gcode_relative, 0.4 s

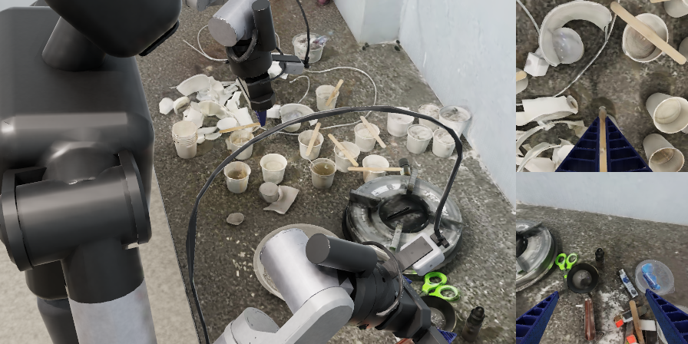R 437 -294 180, 79 13 -60, 18 -98 1, 103. L 362 306 80, 21 1 -98, 4 -100 0, 9. Camera 43 -738 979, 20 69 -70, 96 -28 0

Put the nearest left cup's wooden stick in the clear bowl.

T2 G91 G1 X1.0 Y-53.3 Z11.3 A0.0 B0.0 C0.0 S0.0
